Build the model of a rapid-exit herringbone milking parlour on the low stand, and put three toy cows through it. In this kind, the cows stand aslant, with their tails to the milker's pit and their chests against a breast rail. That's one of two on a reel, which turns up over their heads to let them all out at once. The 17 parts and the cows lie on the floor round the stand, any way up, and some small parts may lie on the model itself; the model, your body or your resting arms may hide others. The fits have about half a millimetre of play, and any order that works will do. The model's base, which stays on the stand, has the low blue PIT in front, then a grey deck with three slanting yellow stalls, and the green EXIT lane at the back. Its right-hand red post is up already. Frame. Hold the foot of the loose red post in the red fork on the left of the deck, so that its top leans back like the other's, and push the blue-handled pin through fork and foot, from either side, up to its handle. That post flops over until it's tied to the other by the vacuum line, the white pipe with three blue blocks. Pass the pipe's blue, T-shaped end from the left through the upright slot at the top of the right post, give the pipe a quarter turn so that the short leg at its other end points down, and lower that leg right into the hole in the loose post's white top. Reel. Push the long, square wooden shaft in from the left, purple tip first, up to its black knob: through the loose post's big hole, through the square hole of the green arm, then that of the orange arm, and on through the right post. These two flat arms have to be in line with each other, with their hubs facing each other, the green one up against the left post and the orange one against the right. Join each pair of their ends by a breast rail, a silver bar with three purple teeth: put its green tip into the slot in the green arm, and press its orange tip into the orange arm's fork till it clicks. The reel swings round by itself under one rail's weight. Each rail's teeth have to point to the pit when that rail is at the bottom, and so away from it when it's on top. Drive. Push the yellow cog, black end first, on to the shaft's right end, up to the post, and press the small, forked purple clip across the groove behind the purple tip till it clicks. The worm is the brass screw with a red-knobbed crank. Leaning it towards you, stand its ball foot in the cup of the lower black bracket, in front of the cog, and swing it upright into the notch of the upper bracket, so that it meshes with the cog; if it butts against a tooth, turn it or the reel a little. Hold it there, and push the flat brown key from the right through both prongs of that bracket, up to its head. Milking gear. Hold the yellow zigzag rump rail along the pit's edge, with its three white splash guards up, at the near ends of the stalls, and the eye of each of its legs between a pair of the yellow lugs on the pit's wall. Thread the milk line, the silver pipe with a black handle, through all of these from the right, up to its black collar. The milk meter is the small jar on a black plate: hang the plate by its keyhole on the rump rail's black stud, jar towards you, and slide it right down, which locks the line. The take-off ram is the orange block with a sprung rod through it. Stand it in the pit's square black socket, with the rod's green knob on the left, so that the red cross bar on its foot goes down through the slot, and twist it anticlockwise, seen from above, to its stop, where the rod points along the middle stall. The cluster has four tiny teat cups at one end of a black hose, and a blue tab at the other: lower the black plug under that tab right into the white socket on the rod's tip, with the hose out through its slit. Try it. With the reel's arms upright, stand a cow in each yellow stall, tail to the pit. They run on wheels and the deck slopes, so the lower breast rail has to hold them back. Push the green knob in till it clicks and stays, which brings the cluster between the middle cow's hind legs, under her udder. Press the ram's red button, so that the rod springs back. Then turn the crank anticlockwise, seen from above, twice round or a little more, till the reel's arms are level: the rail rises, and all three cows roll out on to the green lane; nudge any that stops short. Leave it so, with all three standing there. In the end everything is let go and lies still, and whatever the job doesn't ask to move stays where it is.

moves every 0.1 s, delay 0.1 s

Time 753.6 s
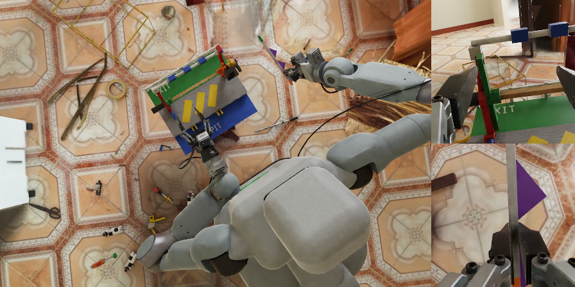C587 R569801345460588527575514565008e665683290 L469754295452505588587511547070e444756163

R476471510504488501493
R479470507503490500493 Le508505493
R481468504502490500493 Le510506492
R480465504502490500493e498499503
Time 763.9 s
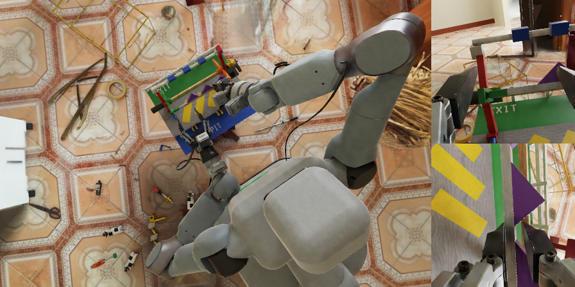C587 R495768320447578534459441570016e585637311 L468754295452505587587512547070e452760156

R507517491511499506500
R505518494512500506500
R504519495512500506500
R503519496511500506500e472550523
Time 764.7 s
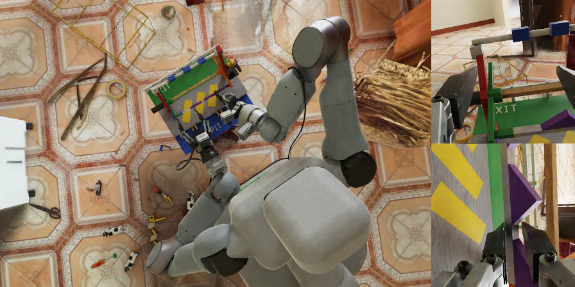C587 R496781318434550556474415546016e564668325 L468754295452505587587512547070e452760156

R496515508e507523509
R496511511
R495508509
R496506508
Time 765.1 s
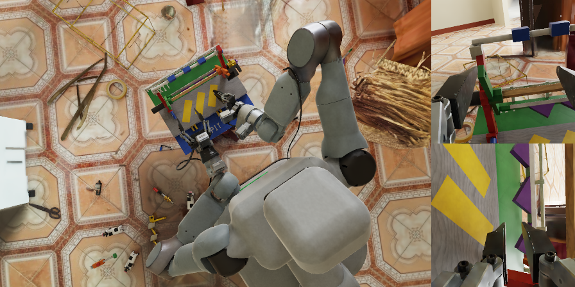C587 R495787320433548557475414544016e563677328 L468754295452505587587512547070e452760156

R497503505
R497502505e506504503
R497503506e507505503
R497503508
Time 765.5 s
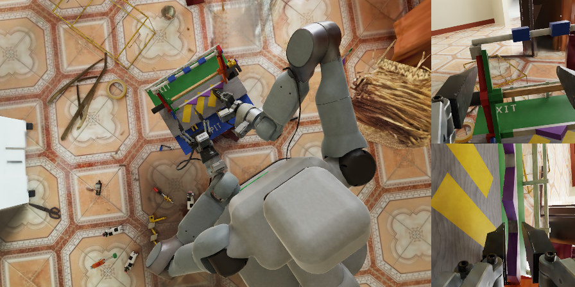C587 R494789321433548557475414544016e564679328 L468754295452505587587512547070e452760156

R495502508
R496501507
R498500504
R499499502
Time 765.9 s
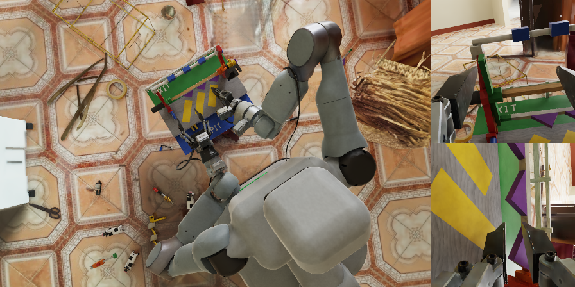C587 R493791324433548557475414544016e564680329 L468754295452505587587512547070e452760156

R499498502
R499498502
R499498502
R499498502
R499498501
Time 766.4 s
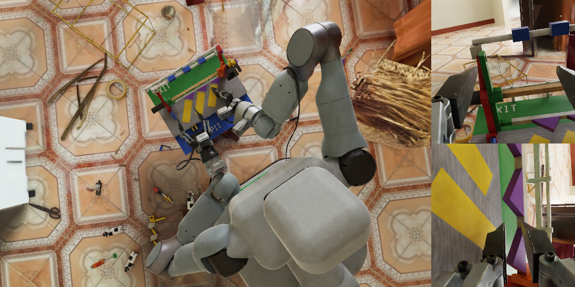C587 R493791324433548557475414544016e564680329 L468754295452505587587512547070e452760156

hold
hold
hold
R507495494500500500540
R514489487500500500540
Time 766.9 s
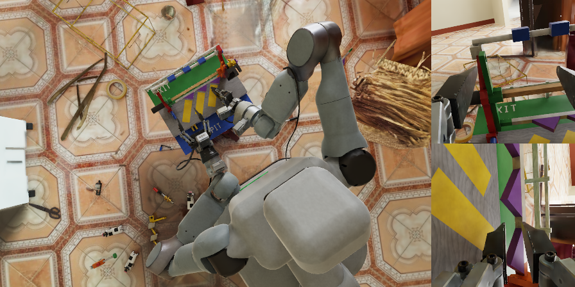C587 R493790324433547557475413543021e564680329 L468754295452505587587512547070e452760156

R522488483499500500529
R526489483498501500511
R531495494495503501500
R533500503493504502500
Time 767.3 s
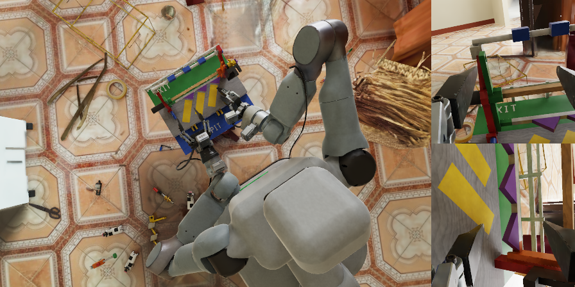C587 R502785319433548557477414545055e569678330 L468754295452505587587512547070e452760156

R536503509492506502500
R536503509492506502500e547496505
R535503510493506502500e552498504
R536503510493507502500
